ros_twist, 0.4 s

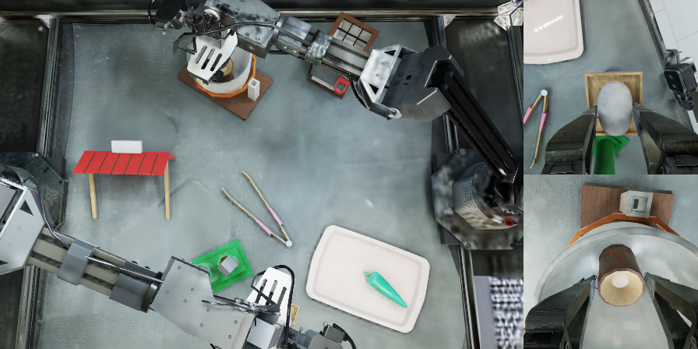R 268 56 74, 5 9 -99, 89 -46 0, 45. L -208 -34 141, -10 -23 -97, -92 39 0, 35. Camera -122 -7 845, 21 -2 -98, -1 -100 2

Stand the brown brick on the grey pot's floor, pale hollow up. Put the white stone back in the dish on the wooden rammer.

right_twist: {linear: {x: -0.001, y: 0.000, z: -0.001}, angular: {x: 0.00, y: 0.00, z: -0.01}}
right_gripper: {position: 0.058}
left_twist: {linear: {x: 0.000, y: -0.001, z: 0.002}, angular: {x: 0.00, y: 0.00, z: 0.00}}
left_gripper: {position: 0.048}
